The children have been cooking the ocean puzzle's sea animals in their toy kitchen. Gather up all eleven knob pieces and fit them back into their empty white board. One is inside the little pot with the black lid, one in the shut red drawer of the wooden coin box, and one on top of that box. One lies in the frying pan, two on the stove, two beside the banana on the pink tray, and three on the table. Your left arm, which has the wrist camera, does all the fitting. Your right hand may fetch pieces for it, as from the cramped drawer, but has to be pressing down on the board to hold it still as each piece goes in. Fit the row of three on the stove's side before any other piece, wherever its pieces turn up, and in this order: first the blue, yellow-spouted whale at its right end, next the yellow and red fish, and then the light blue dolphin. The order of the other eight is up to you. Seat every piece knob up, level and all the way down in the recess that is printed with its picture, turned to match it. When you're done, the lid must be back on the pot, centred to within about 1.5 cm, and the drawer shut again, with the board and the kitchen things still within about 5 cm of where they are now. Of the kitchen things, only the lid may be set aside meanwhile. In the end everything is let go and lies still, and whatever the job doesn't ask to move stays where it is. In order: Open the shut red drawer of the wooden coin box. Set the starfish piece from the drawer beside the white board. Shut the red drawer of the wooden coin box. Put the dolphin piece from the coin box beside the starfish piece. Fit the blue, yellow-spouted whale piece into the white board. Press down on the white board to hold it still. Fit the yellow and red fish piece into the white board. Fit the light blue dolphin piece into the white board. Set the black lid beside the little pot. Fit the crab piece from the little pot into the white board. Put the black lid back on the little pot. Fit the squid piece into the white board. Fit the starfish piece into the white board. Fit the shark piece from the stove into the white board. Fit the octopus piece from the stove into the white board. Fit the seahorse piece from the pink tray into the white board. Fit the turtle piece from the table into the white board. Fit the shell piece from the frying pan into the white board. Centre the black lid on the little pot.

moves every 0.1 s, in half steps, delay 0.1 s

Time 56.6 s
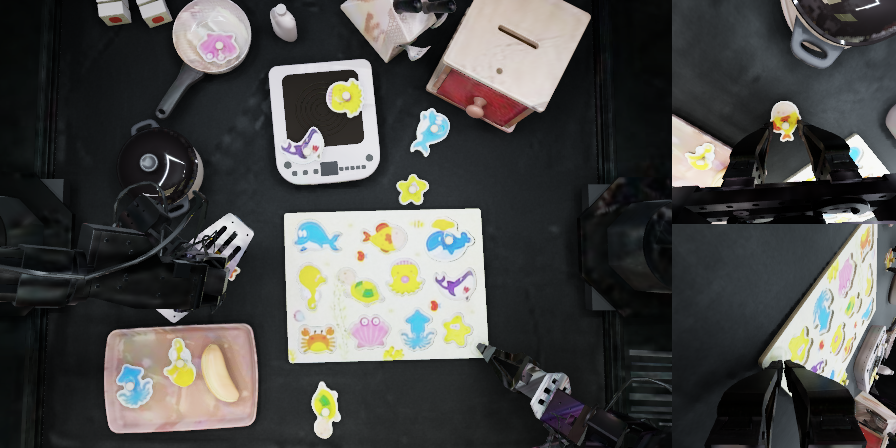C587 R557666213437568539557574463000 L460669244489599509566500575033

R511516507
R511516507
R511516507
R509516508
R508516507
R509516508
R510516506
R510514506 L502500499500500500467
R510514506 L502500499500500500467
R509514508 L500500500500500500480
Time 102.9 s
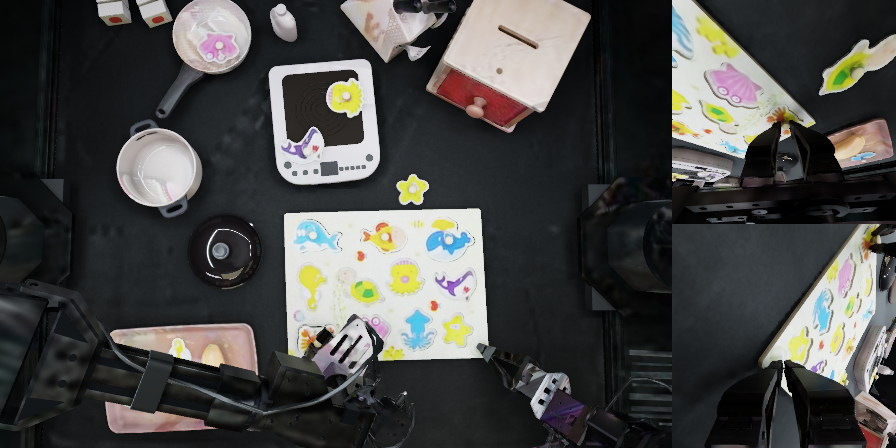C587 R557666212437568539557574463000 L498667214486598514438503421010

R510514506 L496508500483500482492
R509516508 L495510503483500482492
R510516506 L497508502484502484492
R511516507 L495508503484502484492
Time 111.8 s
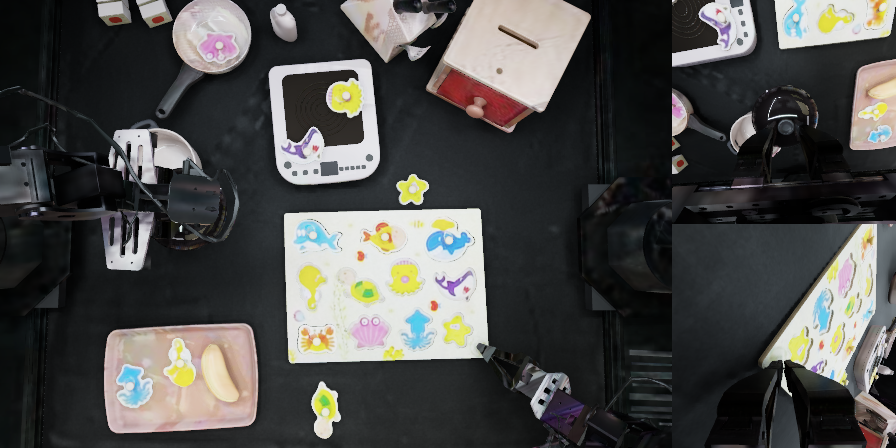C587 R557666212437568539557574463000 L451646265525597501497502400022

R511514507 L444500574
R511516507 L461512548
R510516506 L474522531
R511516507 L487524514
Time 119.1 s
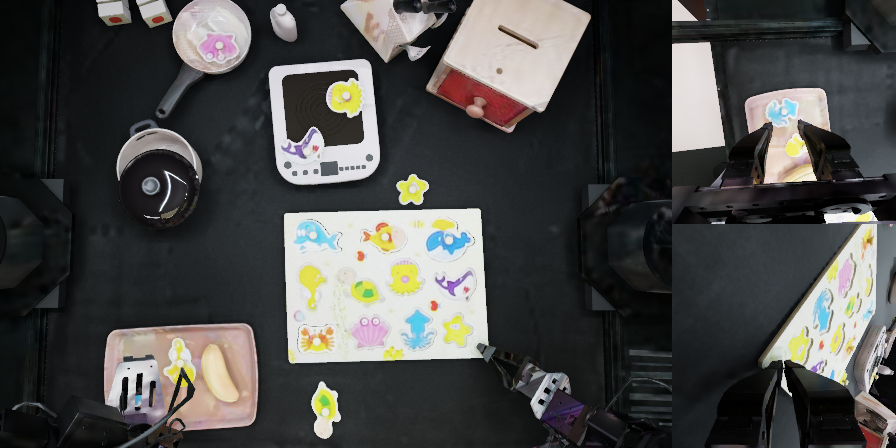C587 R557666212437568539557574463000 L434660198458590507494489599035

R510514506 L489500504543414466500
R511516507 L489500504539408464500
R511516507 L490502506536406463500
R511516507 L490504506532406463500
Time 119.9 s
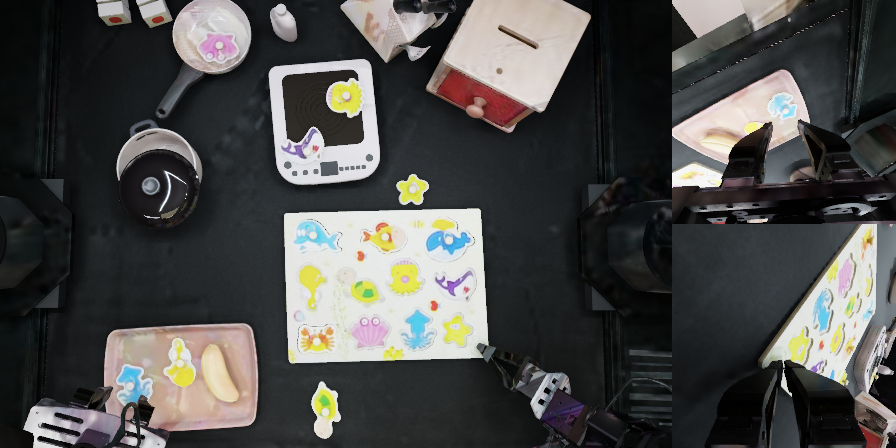C587 R557666212437568539557574463000 L432659197489599512402487517035

R511516507 L492508507511404459500
R511516507 L494506506506404458500
R511516507 L494506506503404457500
R511516507 L493508504497404455500
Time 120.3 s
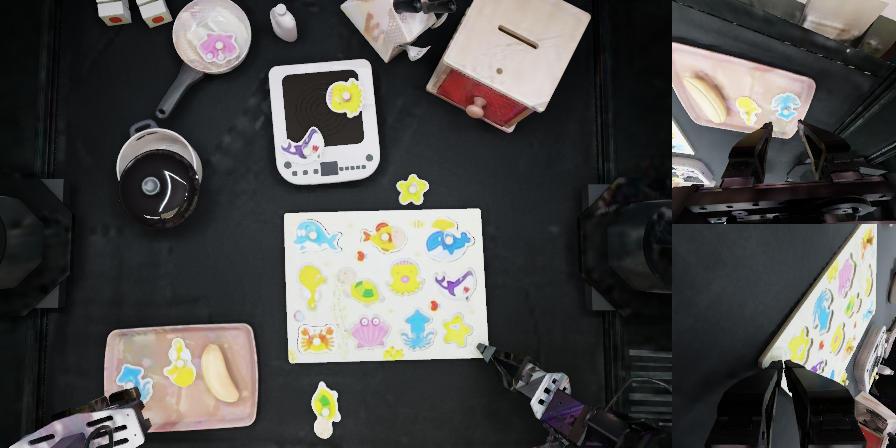C587 R557666212437568539557574463000 L431658197506599514412512454035

R511516507 L494508506495404455500
R511516507 L494508506490406455500
R511516507 L496506505487408454500
R510516506 L496506505483410454500
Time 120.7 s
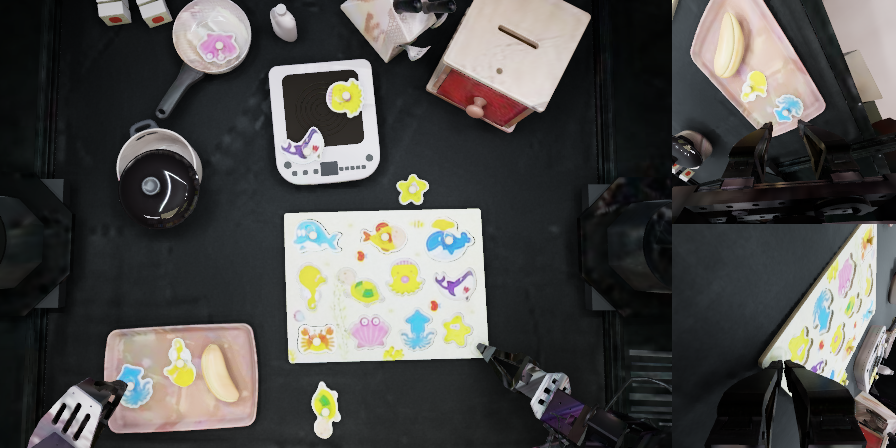C587 R557666212437568539557574463000 L430658197522596517462524411035

R510516506 L494508506480412454500
R511516507 L496508505478420457500
R511516507 L496508505477430460500
R511516507 L497510506481444467500
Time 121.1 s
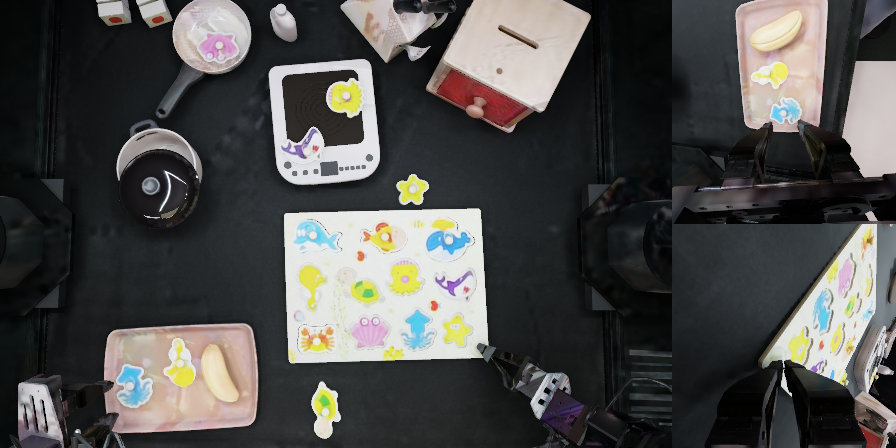C587 R557666212437568539557574463000 L429658196537591518521511403035

R511514507 L498512508485456474500
R511514507 L499516510493474483500
R511516507 L500522512501488490500
R511516507 L500520512504496495500
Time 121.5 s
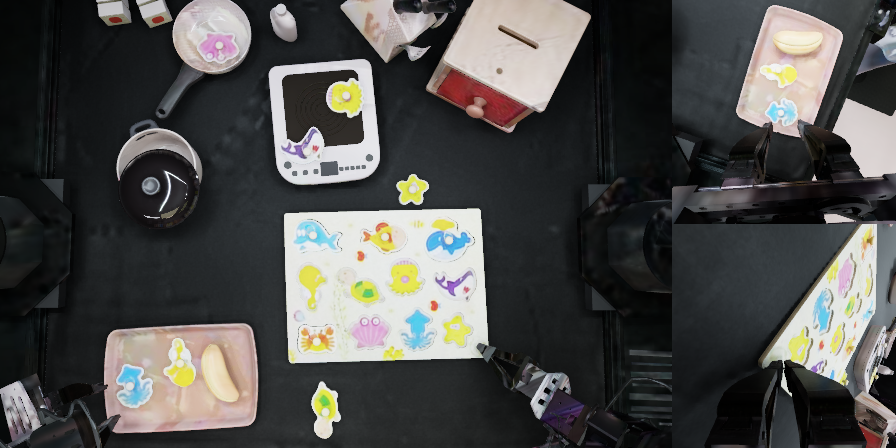C587 R557666212437568539557574463000 L428658196544588518542498409035

R511516507 L500518512506500499500
R511516507 L499516514507500500500
R511514507 L498514513507500500500
R511514507 L500514512507500500500
R511514507 L498514513507502500500
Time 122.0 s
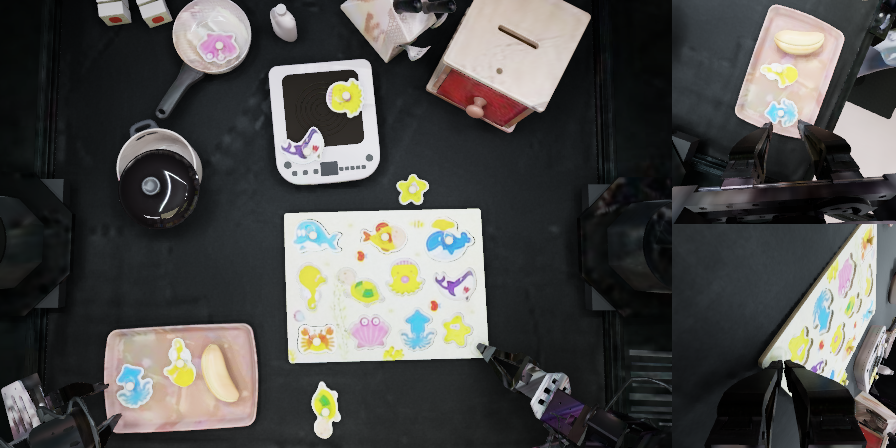C587 R557666212437568539557574463000 L428659196544588519542498409035

R511514507 L499510510
R511516507 L500506504
R511516507 L499504503
R511514507
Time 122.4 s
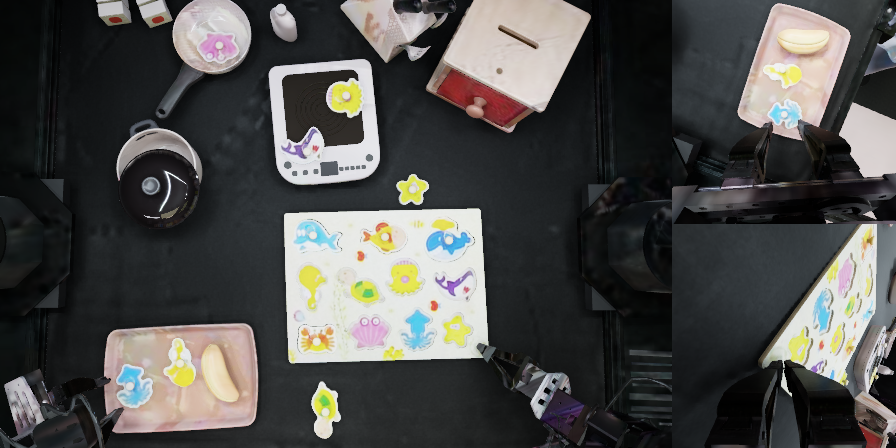C587 R557666212437568539557574463000 L428661197544587521542500409035

R511514507
R510514506
R511514507
R511514507 L504506500
R511514507 L508514502
R509514508 L510520506
R510514506 L512524509
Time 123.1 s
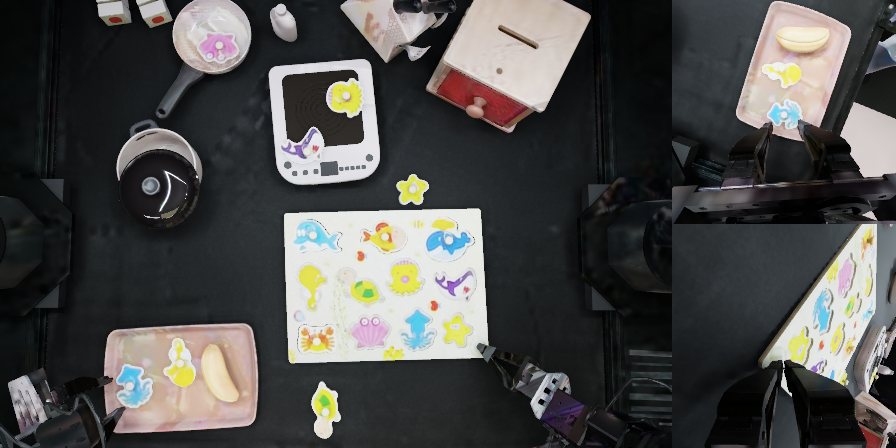C587 R557666212437568539557574463000 L429663197544587520540500408035

R511514507 L516522512
R511514507 L516522512
R511516507 L513518511
R511516507 L509514508
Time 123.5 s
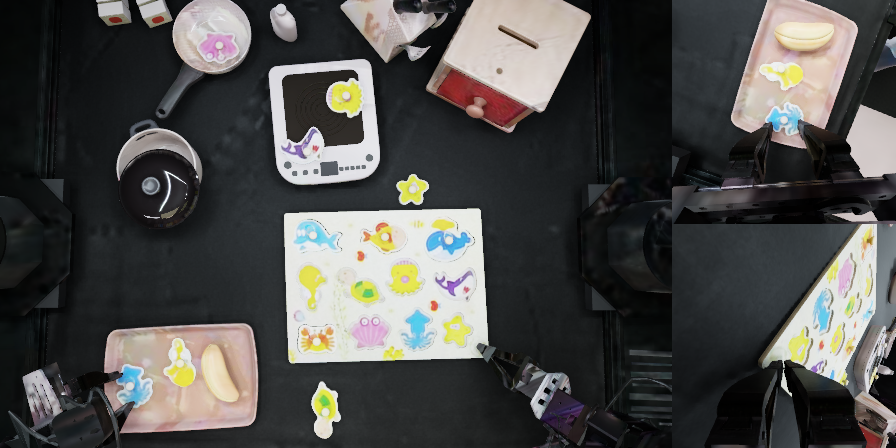C587 R557666212437568539557574463000 L430666198544587520540500408035

R511514507 L508508507
R511514507 L507506508
R511516507 L506504506
R509514508 L504502507
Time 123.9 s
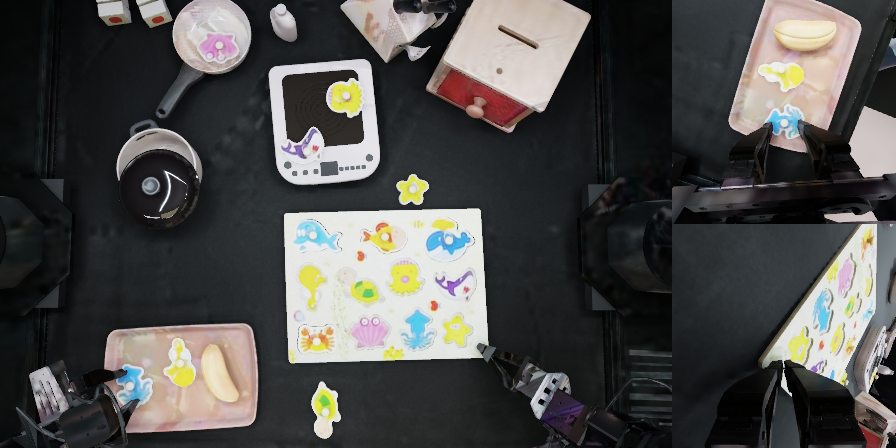C587 R557666212437568539557574463000 L431668198544587520540500408035

R511516507 L504500507
R511514507 L506500506
R511514507 L503500505
R511514507
R510516506
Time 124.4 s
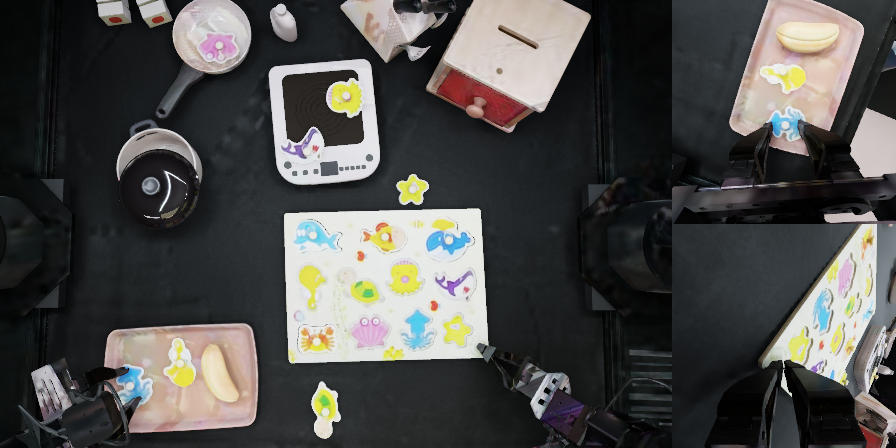C587 R557666212437568539557574463000 L431668199544587520541500409035

R511516507
R511516507
R511516507 L500500500500498500466
R511516507 L500500500500498500466
R511516507 L500500500500500500479
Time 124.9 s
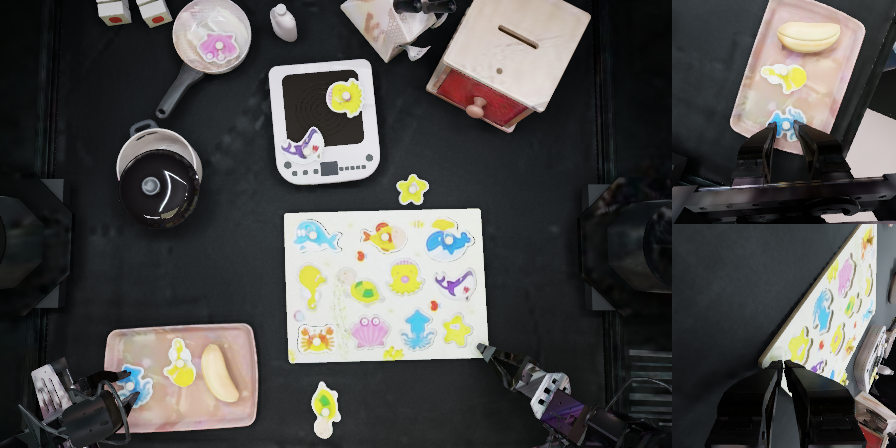C587 R557666212437568539557574463000 L431668199544587521542500409010

R511516507 L502500499498500501491
R510514506 L501500497497500499491
R510516506 L500500500500500500491
R511516507
R511516507
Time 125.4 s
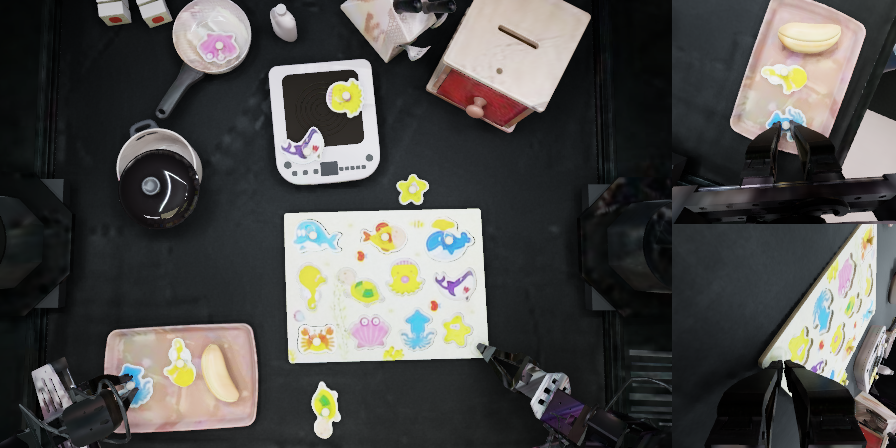C587 R557666212437568539557574463000 L431668199544587521542500409010

R511516507 L499498498
R510516506 L501496497
R511516507 L502486499
R511516507 L503474498
R511516507 L515454498498504501491
R511516507 L526440497
R511516507 L554442501498504501491
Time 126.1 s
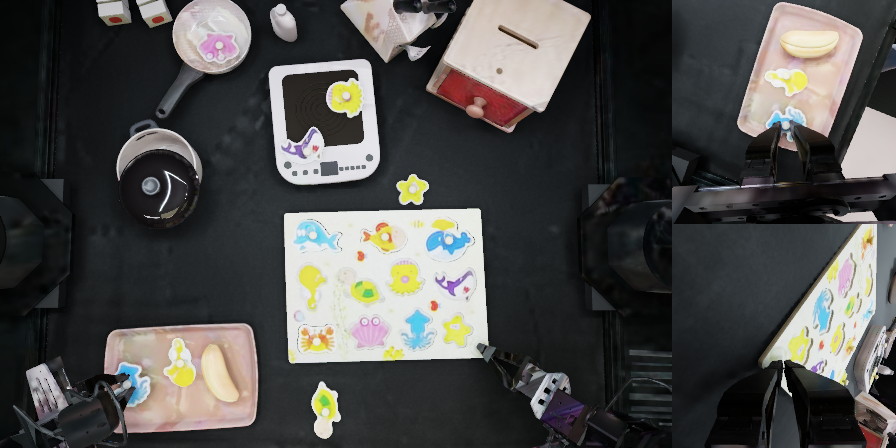C587 R557666212437568539557574463000 L433662200543588521540502408010

R511516507 L577450506501506502491
R510516506 L607464514502508503491
R511516507 L628470518500510504491
R511516507 L643480519500512504491
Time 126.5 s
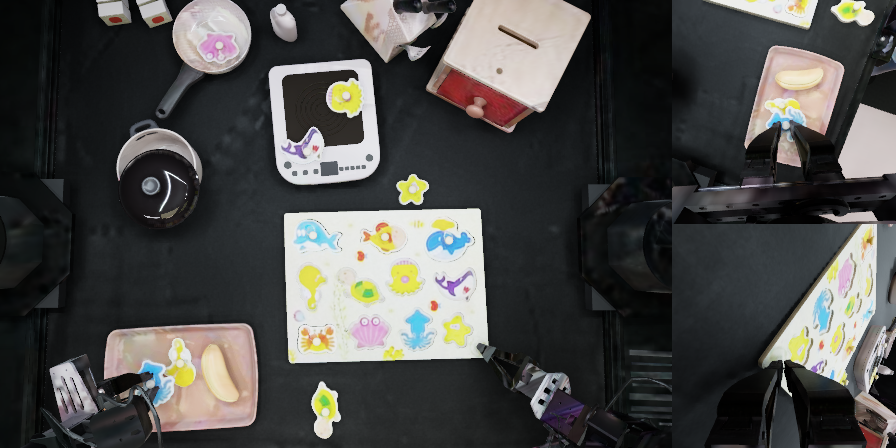C587 R557666212437568539557574463000 L448656204542588521534506406010

R510514506 L646486522503512505491
R511516507 L648490521503514505491
R511516507 L648492521503514505491
R510516506 L650490520503514505491
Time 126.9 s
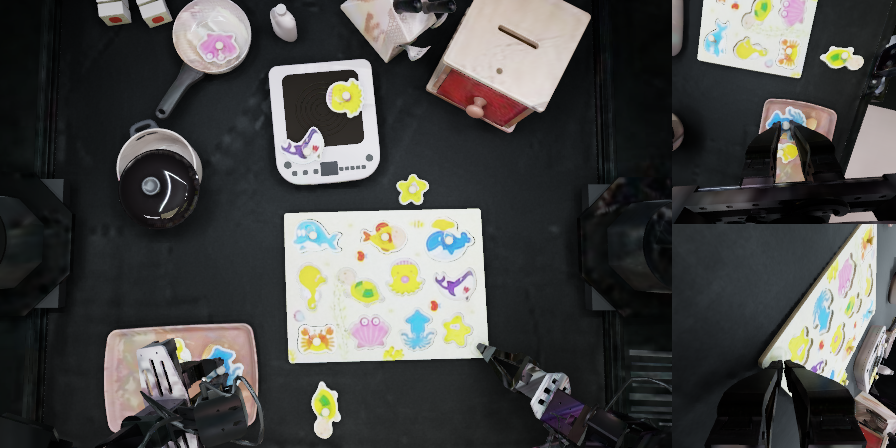C587 R557666212437568539557574463000 L473655209539590521525511404010

R510516506 L651490521502516503491
R511516507 L651492521502516503492
R511516507 L652490523502514503491
R510514506 L652490523502514503491
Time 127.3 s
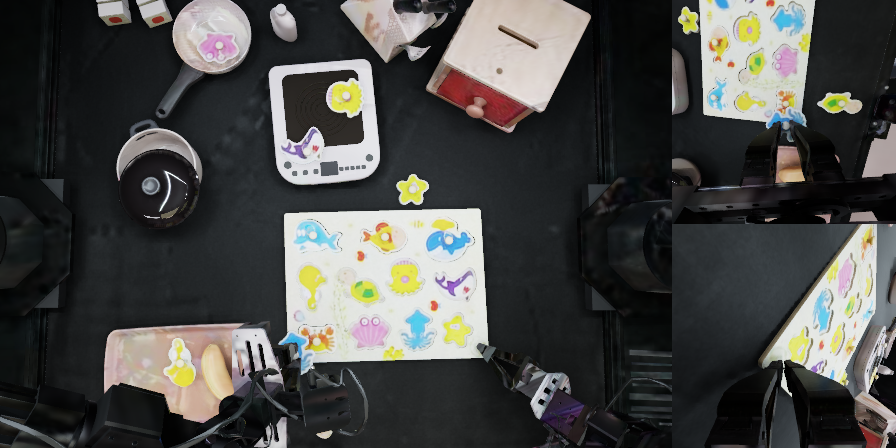C587 R557666212437568539557574463000 L498656214536591520514516402010

R510514506 L652490523502512503491
R511516507 L642490522501512502492
R511516507 L632488521500510500491
R511516507 L613490516499508498492
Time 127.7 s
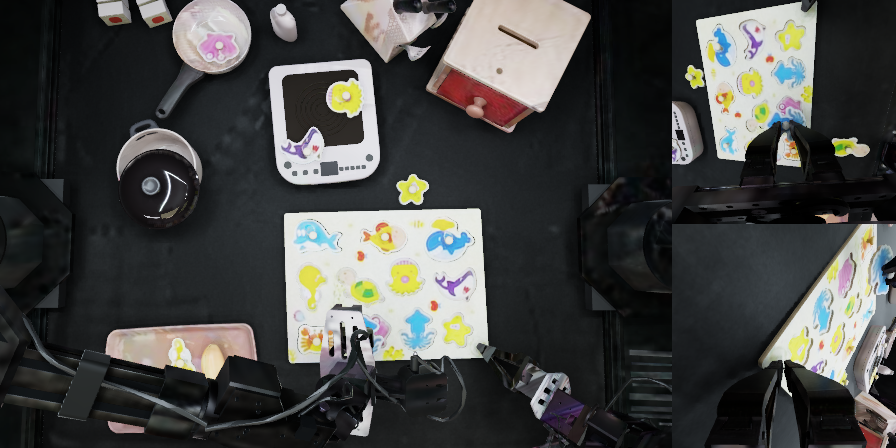C587 R557666212437568539557574463000 L523658219533592520504519402010

R511516507 L597490511498506497492
R511516507 L570500506500504496491
R511516507 L552510502499504494492
R510516506 L536506498499504494492
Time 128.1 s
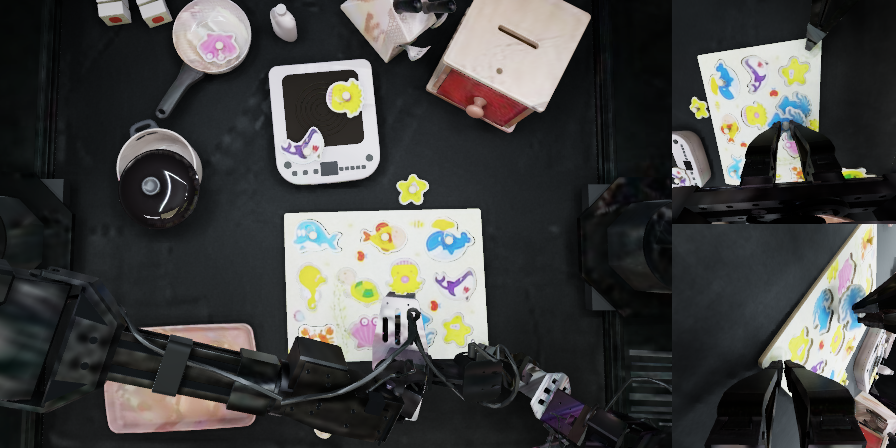C587 R557666212437568539557574463000 L532662221532593520502520402010

R511516507 L525500495498502492491
R510514506 L520484495498502492492
R511516507 L518476494498502492492
R511516507 L517474497498500492492
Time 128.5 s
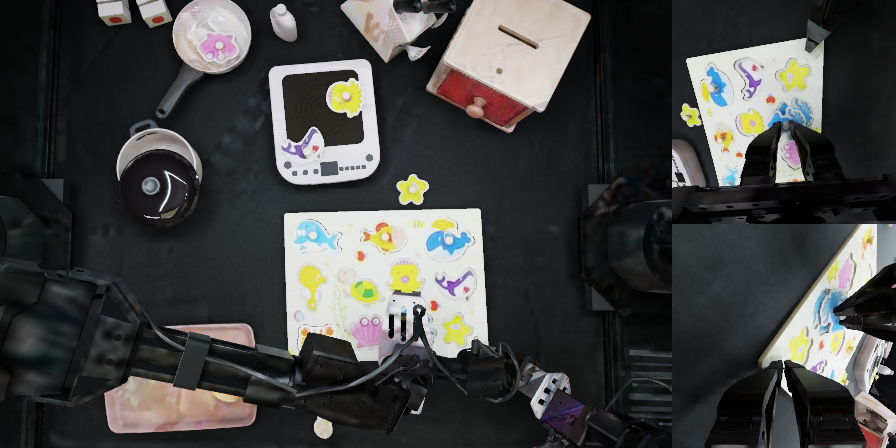C587 R557666212437568539557574463000 L533665221532593519501520402010

R510516506 L516474495498500492491
R511516507 L517472497498500492492
R511514507 L512478497499502494492
R511514507 L509482499
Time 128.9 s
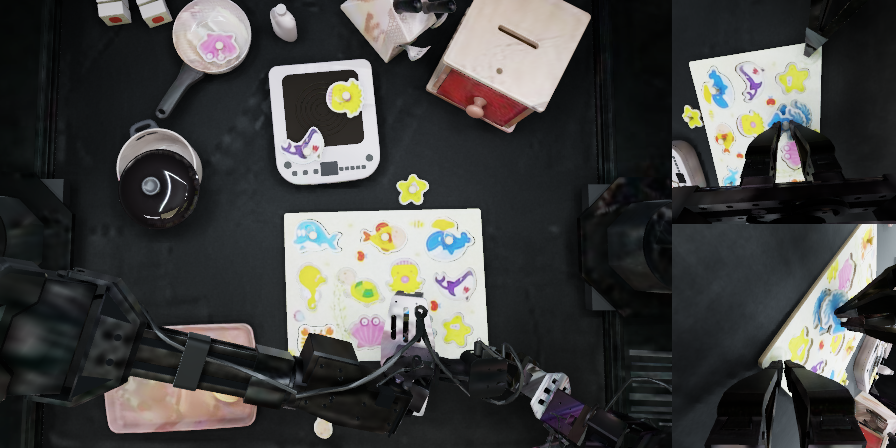C587 R557666212437568539557574463000 L534664220533592519501520402010

R511516507 L506484499
R511516507 L504488500
R510516506 L503488501
R511516507 L503490501
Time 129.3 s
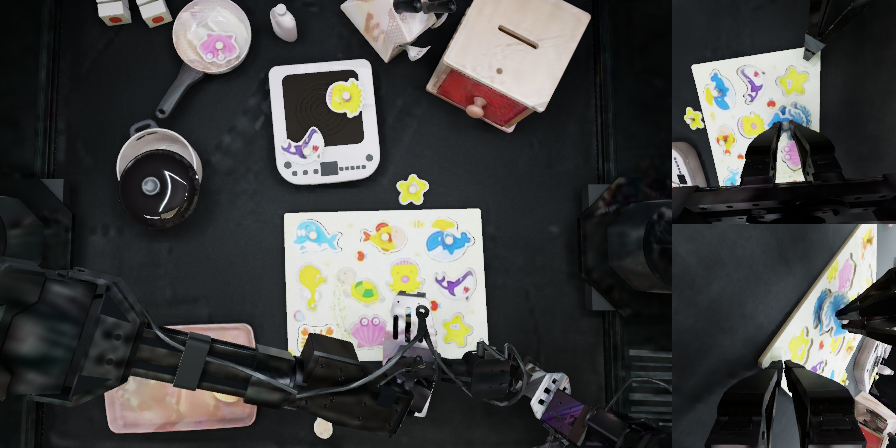C587 R557666212437568539557574463000 L535663220534592518501519402010

R511516507 L502490499
R510516506 L502492499
R511514507 L502492499
R511514507 L502496499
R510516506
R510516506
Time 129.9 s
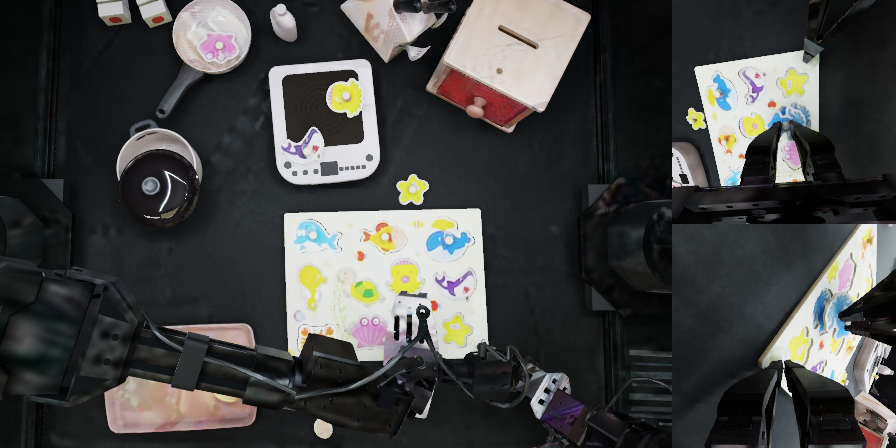C587 R557666212437568539557574463000 L535663220535592518501519402010

R511516507
R511514507
R511516507
R511516507 L501502497500498500492
R511516507 L502508496
R511516507 L501510495
R511516507 L500518493500496500492
R511516507 L499522494
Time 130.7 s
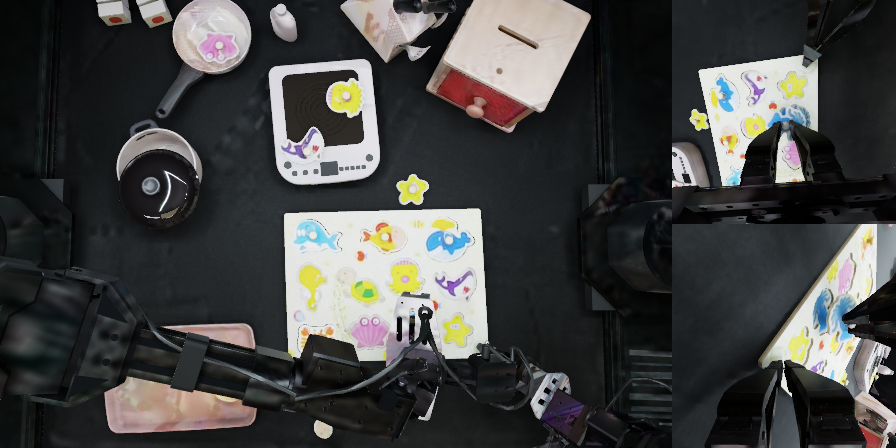C587 R557666212437568539557574463000 L536661220536591519502519402010

R511516507 L499522494
R511516507 L497524495
R511516507 L495526496
R510514506 L495528496
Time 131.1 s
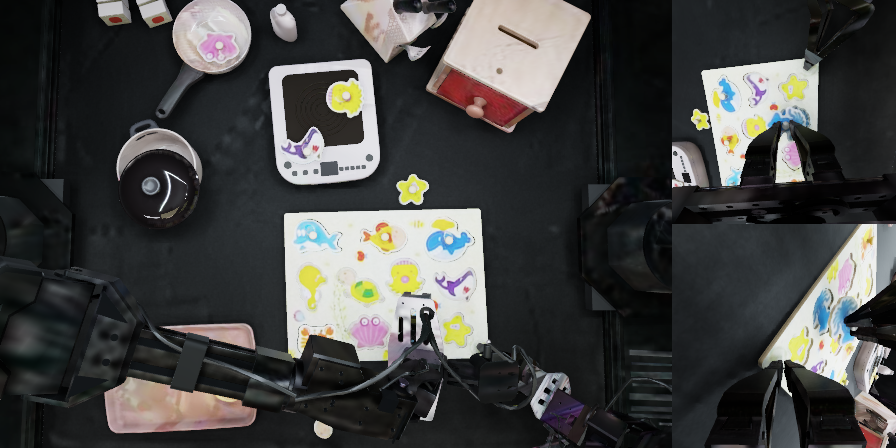C587 R557666212437568539557574463000 L537660220537591519503519402010

R511516507 L495528496
R511516507 L495522496
R511516507 L497514495
R511516507 L497508495
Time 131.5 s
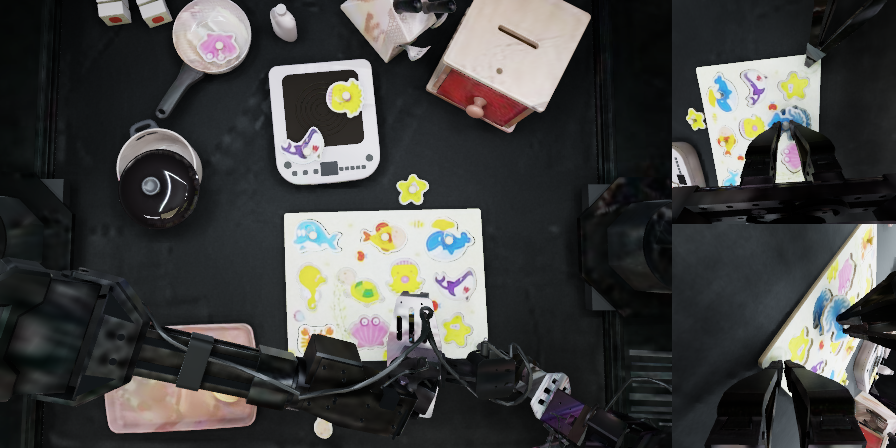C587 R557666212437568539557574463000 L536663221535592519503519402010

R511514507 L497504495
R511516507 L498502497
R511516507
R511516507
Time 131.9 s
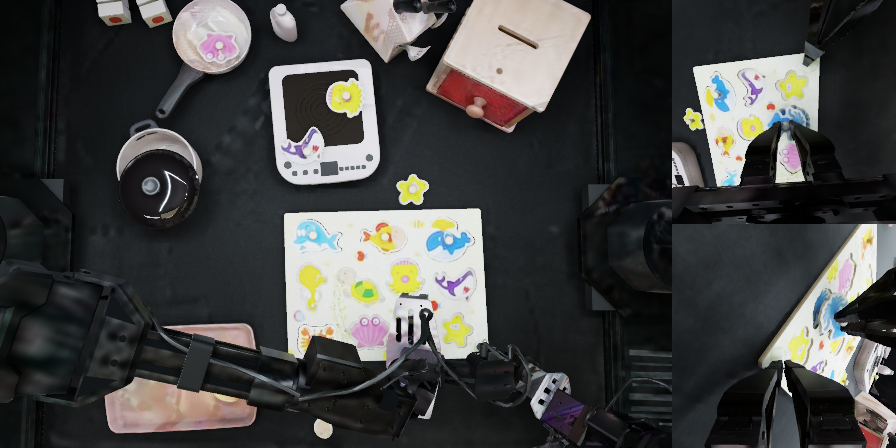C587 R557666212437568539557574463000 L536664220535592519503519402010

R511516507
R511516507
R510514506 L498508497
R511516507 L499512494
R511516507 L501510495
R511516507 L503508494
R511516507 L504502495
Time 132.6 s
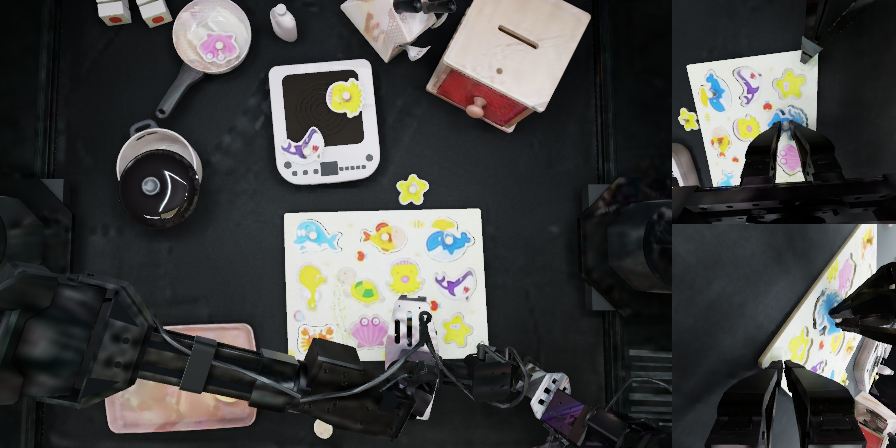C587 R557666212437568539557574463000 L536666219535592519503519402010

R511516507 L505502497
R510514506 L505500497
R511514507 L503502498
R511516507 L502504499494500494492
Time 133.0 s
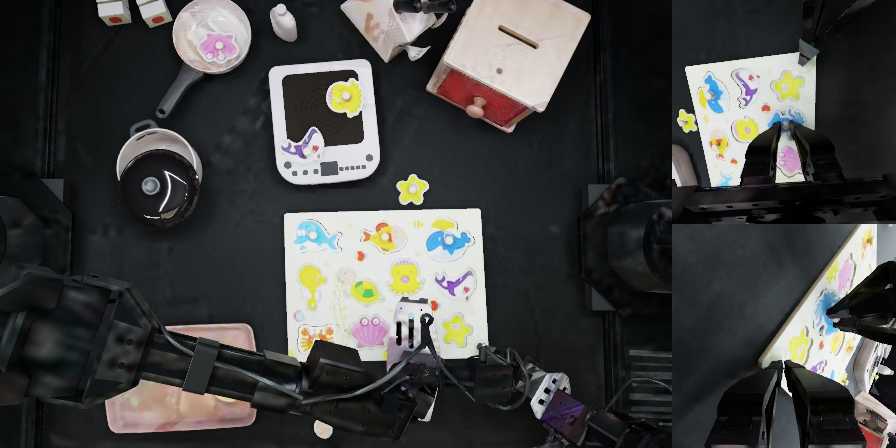C587 R557666212437568539557574463000 L537666218535592519503519402010

R511516507 L498506501488500491492
R511516507 L498506501483500487492
R511516507 L496508500482500485492
R511516507 L496506500481500483492
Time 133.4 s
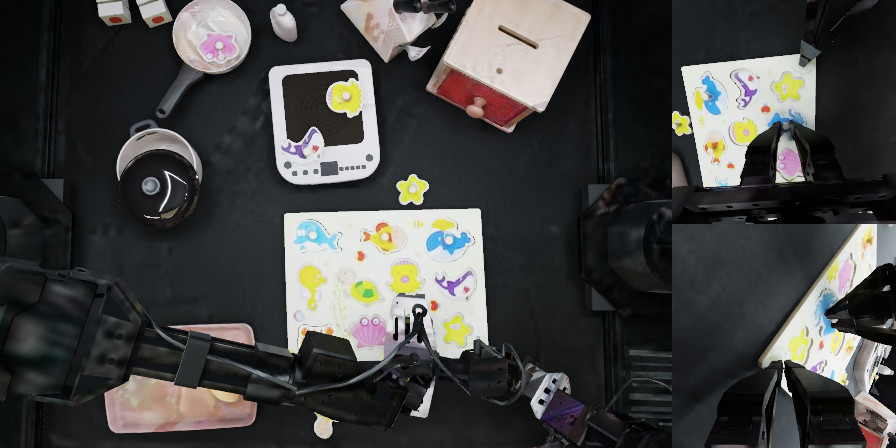C587 R557666212437568539557574463000 L537666219541590513504512401010

R511516507 L494508501481500483492
R511516507 L494508501482500485492
R511516507 L494508501483502487492
R511516507 L494506501489500493492
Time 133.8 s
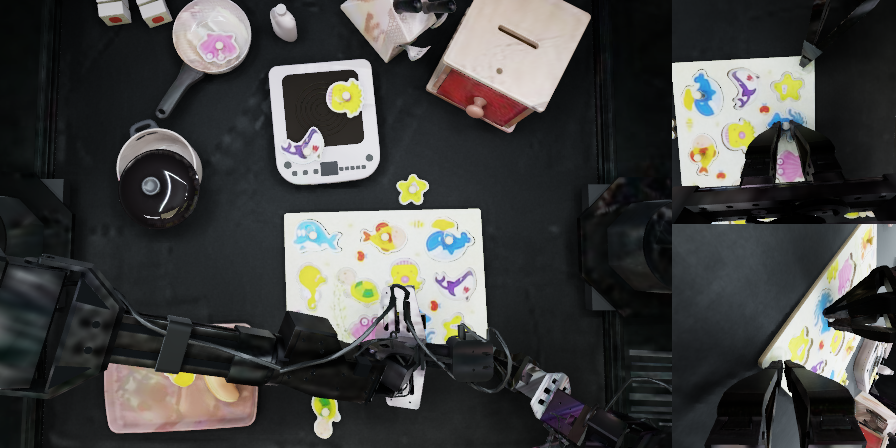C587 R557666212437568539557574463000 L536667219550587504505501400010

R511516507 L494502501495500496492
R511516507 L495504503
R511518507 L494502501
R511516507 L494502501
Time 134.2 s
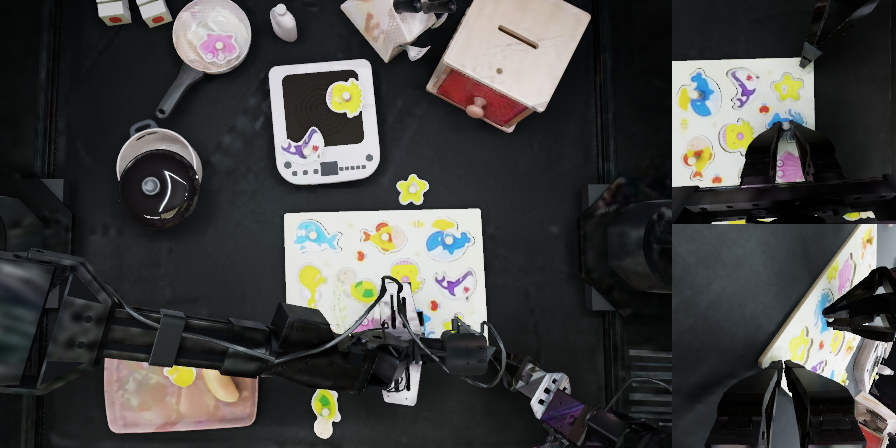C587 R557666212437568539557574463000 L536667219551586502505500400010

R510516506 L494504501
R511516507 L494504501
R511516507 L494504501
R511514507 L494502501
R510514506 L494502501
R511516507 L494502501
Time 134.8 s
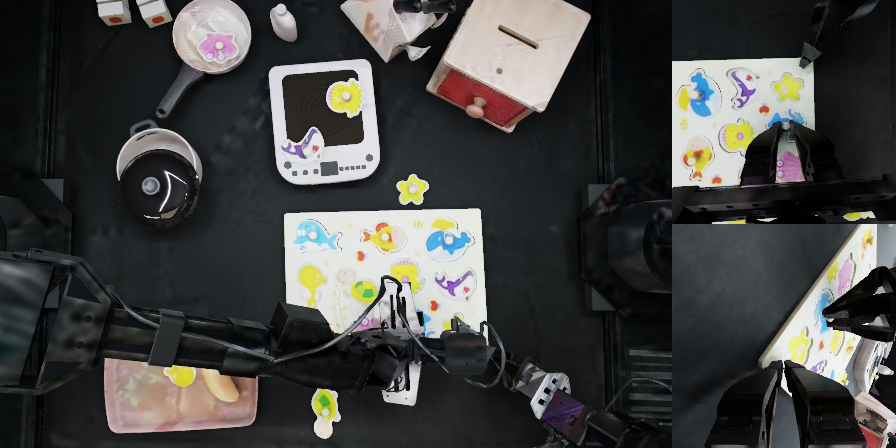C587 R557666212437568539557574463000 L536667219552585502504499400010

R511514507 L494502501499500503525
R511514507 L497498502499500503525
R511514507 L497486502501500502519
R510514506 L501472509
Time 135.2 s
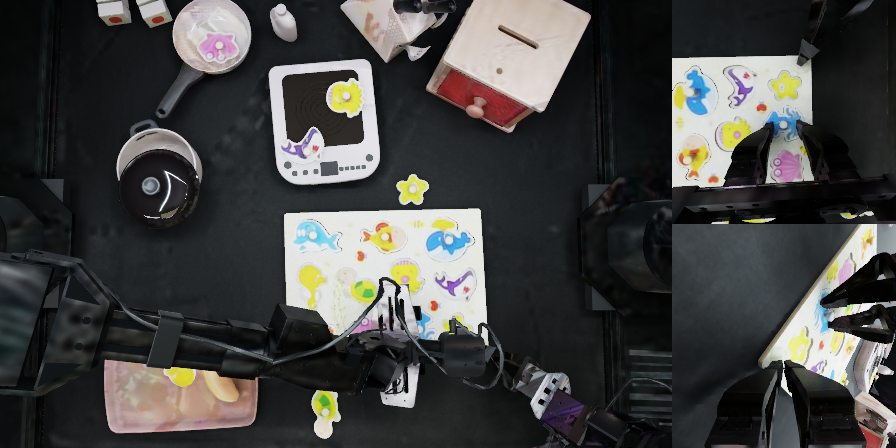C587 R557666212437568539557574463000 L535668218551586501505499400033

R511512507 L501454522505510504500
R511512507 L504438535506520506500
R511512507 L509434568510534510500
R510514506 L513440603512544514500
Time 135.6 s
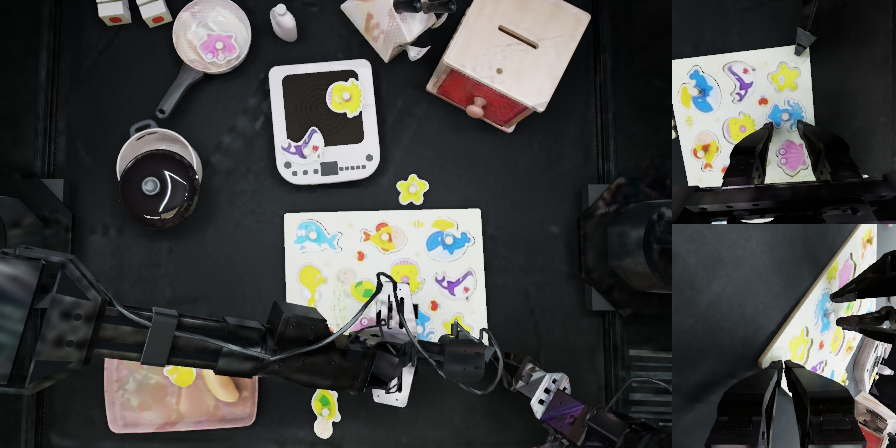C587 R557666212437568539557574463000 L533664223542591499486506401033

R511514507 L509454636515560522500
R511514507 L507458653514570524500
R511514507 L504470655511576526500
R511514507 L497488652507578528500
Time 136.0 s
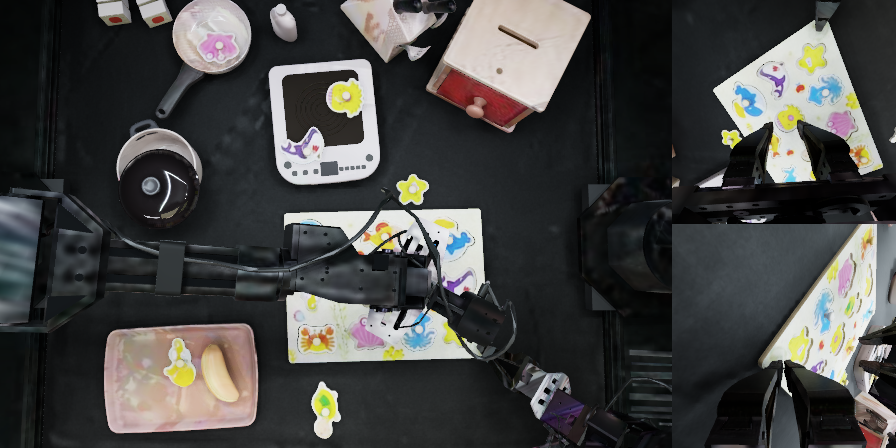C587 R557666212437568539557574463000 L533659248525597493441509420033

R510516506 L498494633502568524500
R510516506 L499496618499558519500
R511516507 L502498591498542513500
R511516507 L501504573496532509500
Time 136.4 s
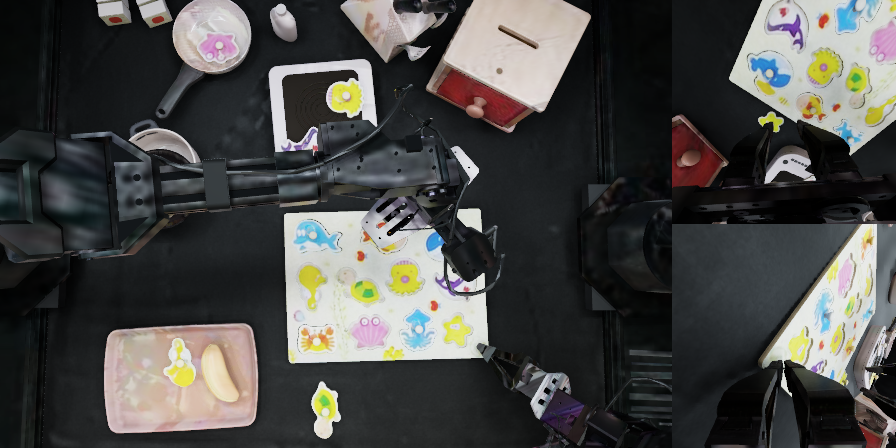C587 R557666212437568539557574463000 L531659266510599489418502443033

R511516507 L505506548498518504500
R511516507 L505510529498510501500
R510516506 L506504515
R511518507 L506498510
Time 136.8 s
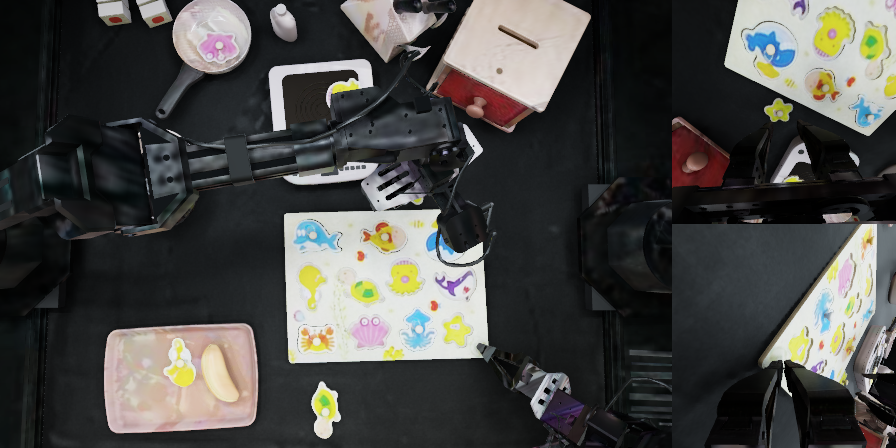C587 R557666212437568539557574463000 L531662271506599488413499450033

R511518507 L505494509
R511516507 L506492510
R511516507 L506494510
R511516507 L505492509
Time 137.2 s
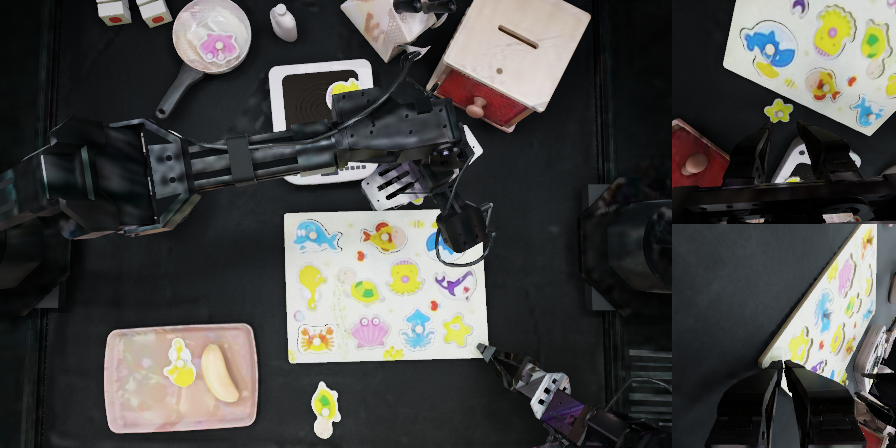C587 R557666212437568539557574463000 L531662271506599488413499451033

R511514507 L503496510
R510514506 L503498505
R511514507 L502498503
R511514507
